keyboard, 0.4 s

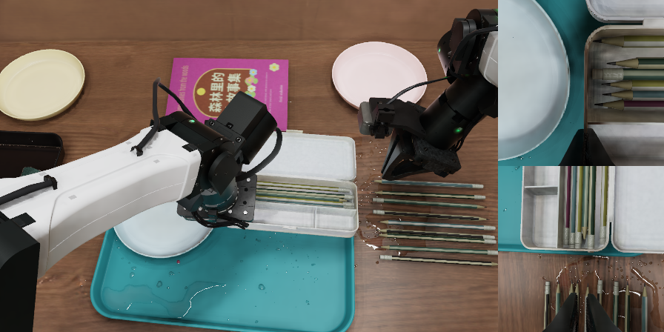R 182 593 345, -44 88 -15, 5 19 98, 7. L -64 638 313, 0 97 23, 100 2 -9, 2. Camera 729, -3 85 52, 100 4 0

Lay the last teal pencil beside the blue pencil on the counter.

R> a45 f3 w4 k5 j1 x7 L> x2
